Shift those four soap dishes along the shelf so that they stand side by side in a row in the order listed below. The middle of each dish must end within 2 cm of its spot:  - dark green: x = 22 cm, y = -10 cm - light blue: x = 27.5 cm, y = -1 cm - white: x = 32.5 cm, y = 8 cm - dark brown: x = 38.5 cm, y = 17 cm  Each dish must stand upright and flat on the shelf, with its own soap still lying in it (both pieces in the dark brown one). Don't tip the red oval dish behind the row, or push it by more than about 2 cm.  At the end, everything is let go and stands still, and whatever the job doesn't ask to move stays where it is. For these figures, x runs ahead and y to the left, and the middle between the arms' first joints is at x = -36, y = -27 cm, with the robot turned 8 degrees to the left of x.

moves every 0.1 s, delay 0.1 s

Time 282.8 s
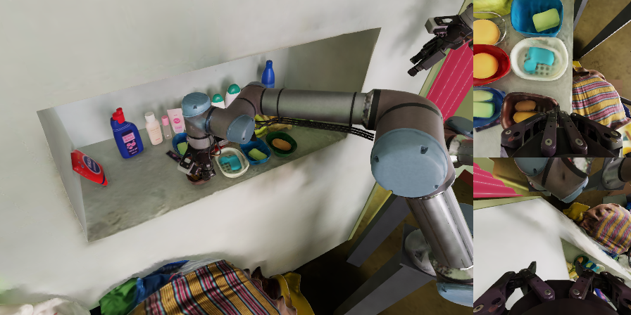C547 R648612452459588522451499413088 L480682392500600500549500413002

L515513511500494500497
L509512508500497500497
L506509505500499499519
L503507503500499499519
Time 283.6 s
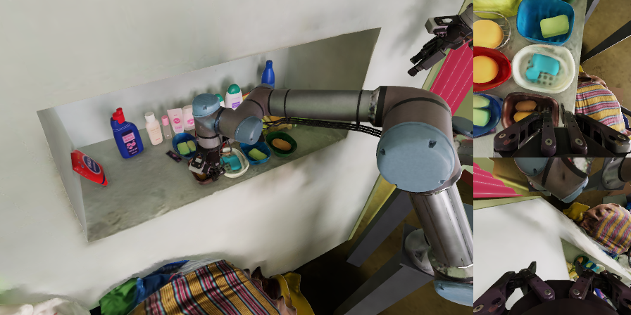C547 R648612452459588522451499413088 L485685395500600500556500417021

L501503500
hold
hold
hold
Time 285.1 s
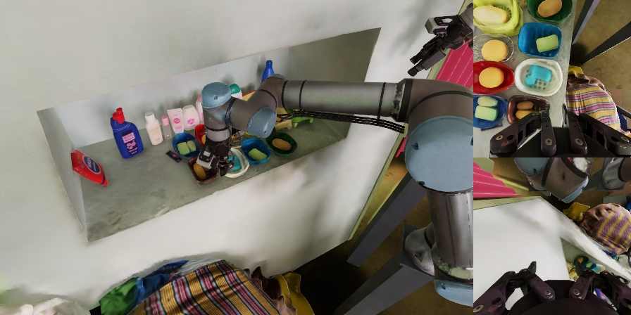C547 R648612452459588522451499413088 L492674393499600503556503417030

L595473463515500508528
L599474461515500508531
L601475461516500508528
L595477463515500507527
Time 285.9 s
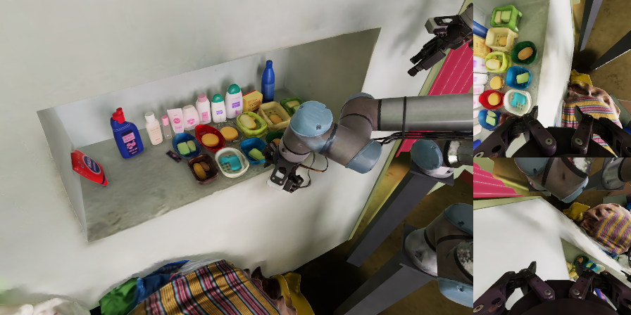C547 R648612452459588522451499413088 L537661376487595527554530421082

L522494491503500502500
L512496495
L506498498
L503498499
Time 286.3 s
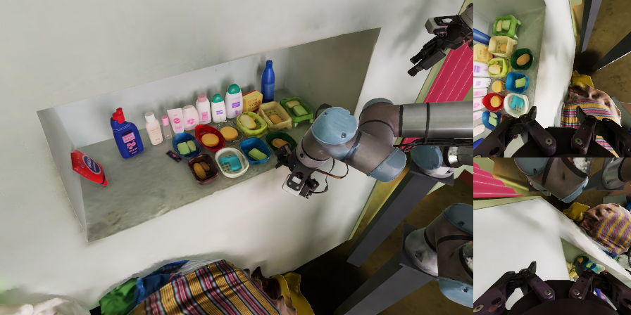C547 R648612452459588522451499413088 L544659373485594530553533422087

hold
hold
hold
hold
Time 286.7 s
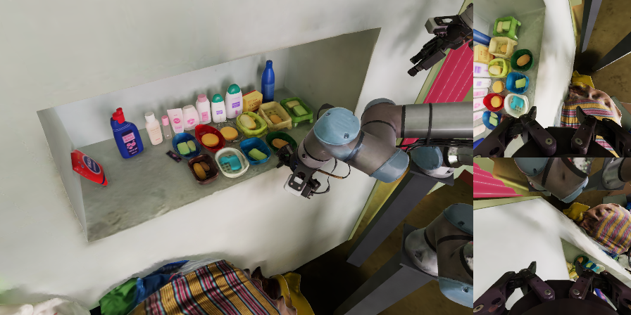C547 R648612452459588522451499413088 L544659373485594530553534422087

hold
hold
hold
hold
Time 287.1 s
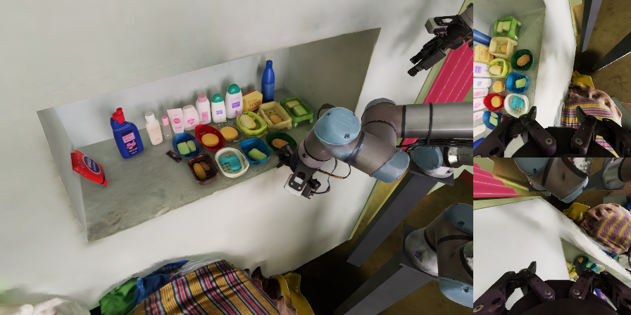C547 R648612452459588522451499413088 L544659373485594530553534422087

hold
hold
hold
hold
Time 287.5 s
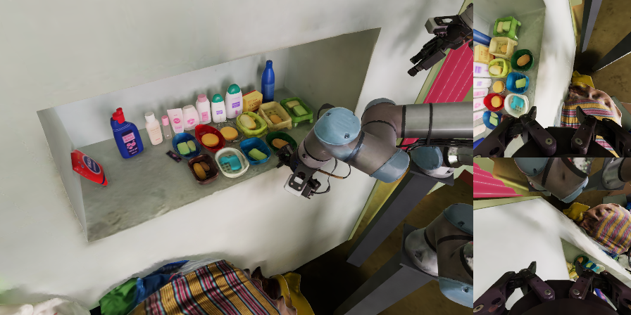C547 R648612452459588522451499413088 L544659373485594530553534422087

hold
hold
hold
hold
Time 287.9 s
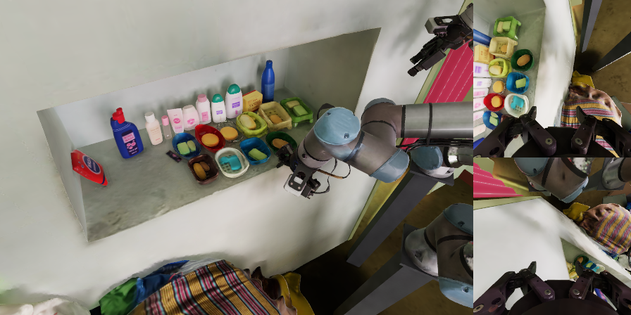C547 R648612452459588522451499413088 L544659373485594530553534422087

done
